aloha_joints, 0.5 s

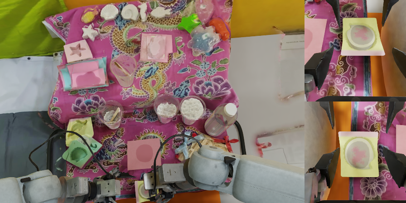R joints -28 40 -47 113 11 -37 -33, 245 -13 57, -2 51 -86, 100 4 0, 60. L joints 8 -34 81 -101 -33 -6 15, 243 27 41, 1 -77 -64, -100 -1 0, 81. Camera 129 -19 1054, 38 -3 -93, -8 -100 0
[0.146, -0.602, 1.420, -1.764, -0.574, -0.103, 0.254, 0.88, -0.488, 0.699, -0.823, 1.977, 0.198, -0.648, -0.577, 0.65]

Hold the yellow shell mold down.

[0.173, -0.639, 1.425, -1.714, -0.568, -0.125, 0.237, 0.87, -0.505, 0.707, -0.829, 1.956, 0.197, -0.636, -0.554, 0.65]
